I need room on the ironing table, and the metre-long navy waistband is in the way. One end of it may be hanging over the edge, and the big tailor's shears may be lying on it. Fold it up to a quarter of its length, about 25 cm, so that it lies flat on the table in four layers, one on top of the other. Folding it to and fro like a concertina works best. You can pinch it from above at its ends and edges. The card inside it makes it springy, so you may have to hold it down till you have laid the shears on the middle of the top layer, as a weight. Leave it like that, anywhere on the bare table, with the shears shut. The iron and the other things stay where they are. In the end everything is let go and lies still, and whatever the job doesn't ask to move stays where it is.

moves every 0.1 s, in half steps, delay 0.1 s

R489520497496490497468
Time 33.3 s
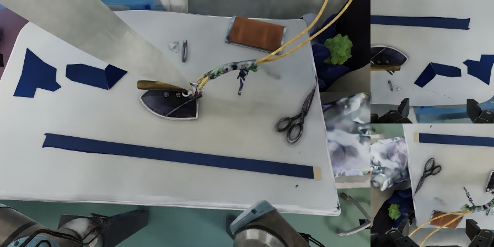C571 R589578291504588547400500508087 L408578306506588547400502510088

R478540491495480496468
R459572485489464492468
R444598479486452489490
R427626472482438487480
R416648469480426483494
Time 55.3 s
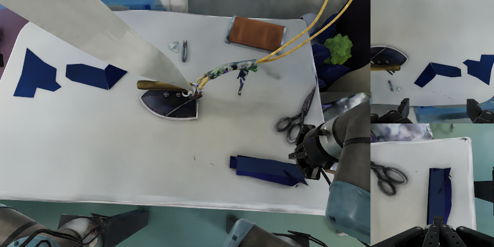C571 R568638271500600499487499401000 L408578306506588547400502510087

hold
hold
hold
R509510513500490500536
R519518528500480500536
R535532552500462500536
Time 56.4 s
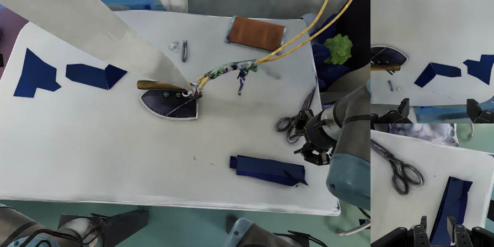C571 R575645282501600499517499402036 L408578306506588547400502510087

R578580617500408500500
R576584614500410500500
R565596597500424500500
R555606582500438500500
R540598560500454500500
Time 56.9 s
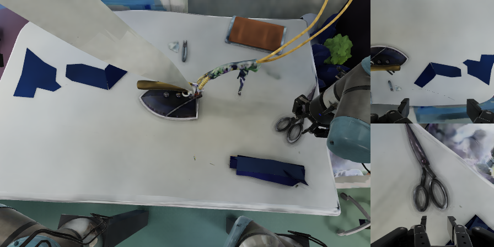C571 R586657298501600500559499419036 L408578306506588547400502510087

R530588545500466500500
R519562528500478500500
R511540517500488500500
R506522508500494500500
R504512503
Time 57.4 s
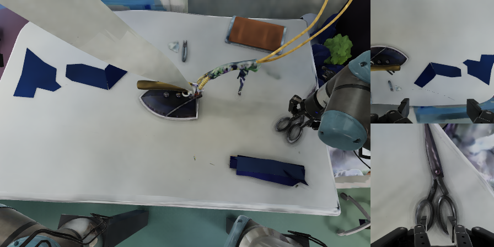C571 R591668305501600500572499431036 L408578306506588547400502510087

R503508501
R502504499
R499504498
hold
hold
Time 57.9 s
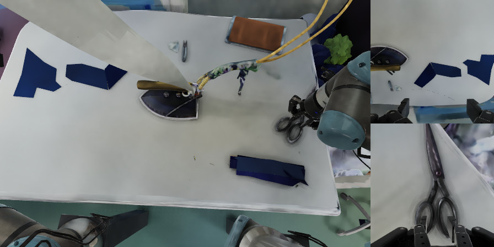C571 R591669305501600500573499431036 L408578306506588547400502510087

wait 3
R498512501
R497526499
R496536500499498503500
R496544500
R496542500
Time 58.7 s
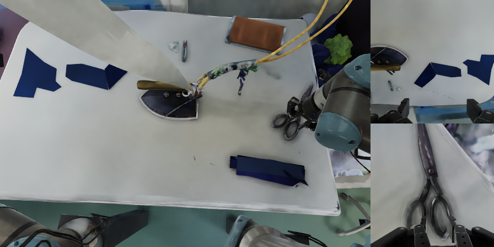C571 R591672305501600500573499431036 L408578306506588547400502510087

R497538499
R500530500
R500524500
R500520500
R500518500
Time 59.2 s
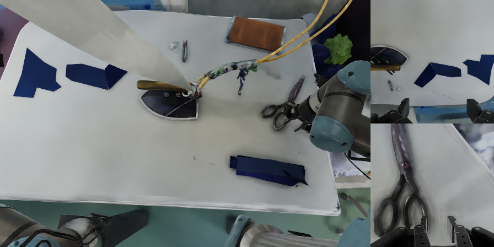C571 R590677305500600499573500432036 L408578306506588547400502510087

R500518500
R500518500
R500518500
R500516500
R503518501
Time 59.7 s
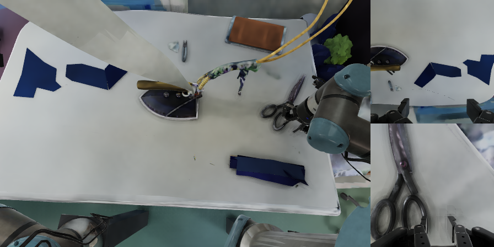C571 R590680305500600500573500432036 L408578306506588547400502510087

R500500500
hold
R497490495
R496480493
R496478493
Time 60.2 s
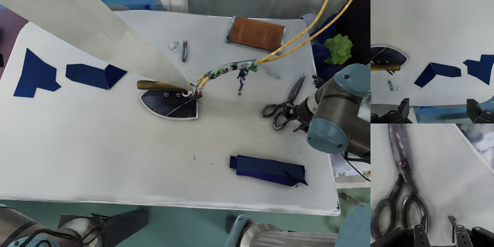C571 R590679305500600500573500432036 L408578306506588547400502510087

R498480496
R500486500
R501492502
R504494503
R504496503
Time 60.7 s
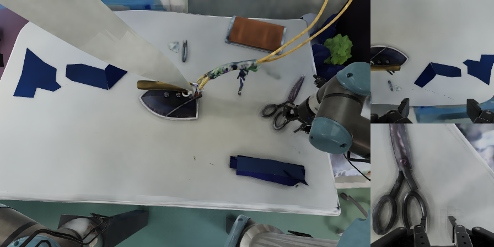C571 R590677304500600499573500432036 L408578306506588547400502510087

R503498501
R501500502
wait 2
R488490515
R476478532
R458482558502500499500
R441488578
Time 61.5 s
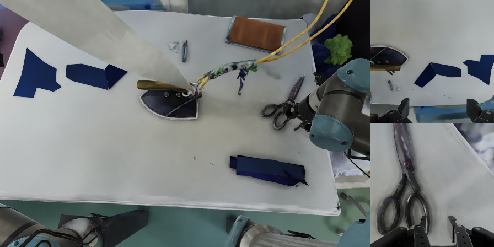C571 R589676306500600500573500432036 L408578306506588547400502510087

R439496578
R444502574501502497500
R459504552
R473504532
R484504517
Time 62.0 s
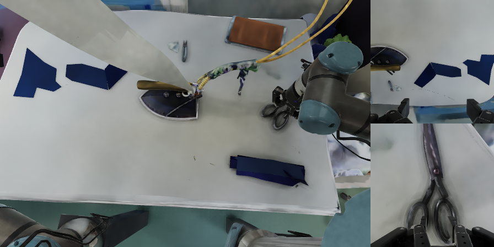C571 R581675318501600501573500432036 L408578306506588547400502510087

R491502509
R495502503
hold
hold
hold
